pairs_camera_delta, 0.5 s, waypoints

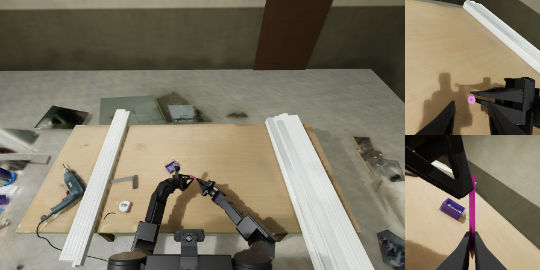R -25 273 1271, -74 -53 42, 58 -81 0, 5. L -73 256 1237, 77 -19 61, 63 20 -75, 36. Camera 1250, -1 -66 -75

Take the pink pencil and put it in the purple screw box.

R: position x=+0 y=+0 z=+0 grip=-5 | L: position x=+13 y=-7 z=+10 rotation rx=+0.2 ry=-0.2 rz=+0.1 grip=-1
